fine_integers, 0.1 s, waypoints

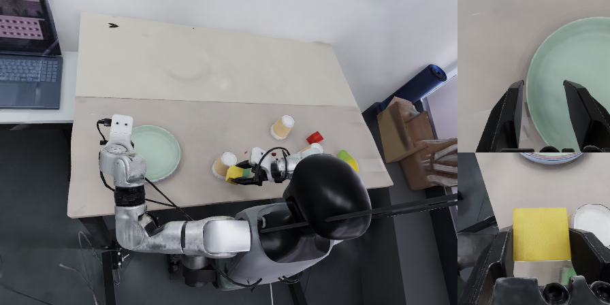R 192 29 117, 21 72 -66, 95 -31 -4, 39. L 306 338 90, 66 -4 -75, -11 -99 -4, 33. Camera -80 304 806, 42 -32 -85, -14 -95 29
19154,2893,11717,-20170,-14362,-8777,3926,30612,33802,9022,29292,-1846,11176,3293

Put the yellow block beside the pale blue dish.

19229,4312,11114,-20399,-14470,-8918,2036,30637,33798,9077,29257,-1909,11212,3238
